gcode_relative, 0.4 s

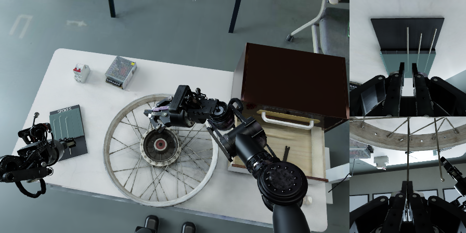R 443 136 201, 11 83 -55, -98 17 7, 3. L 326 444 75, 46 23 -86, -45 89 0, 16. Camera 155 -5 950, 36 7 -93, 18 -98 0

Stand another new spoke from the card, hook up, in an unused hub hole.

T1 G91 G1 X-5.3 Y-2.3 Z-9.2 A0.9 B-2.1 C0.1 S0.0
